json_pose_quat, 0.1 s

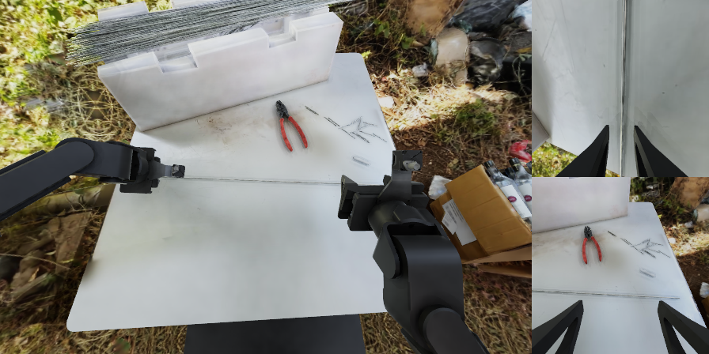R 421 -152 175, 88 0 -47, 0 -100 0, 74. L 524 307 24, 38 0 -92, -92 4 -38, 24. Base. Camera 219 25 546, 50 0 -87, 0 -100 0
{"right": {"position": [0.421, -0.152, 0.175], "rotation": [0.001, -0.858, 0.000, -0.514], "gripper": 0.074}, "left": {"position": [0.524, 0.307, 0.024], "rotation": [0.141, -0.678, 0.708, -0.134], "gripper": 0.024}, "base": [0.000, 0.000, 0.000]}

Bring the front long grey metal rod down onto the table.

{"right": {"rotation": [0.001, -0.857, 0.000, -0.515], "gripper": 0.075}, "left": {"position": [0.524, 0.308, 0.023], "gripper": 0.025}}
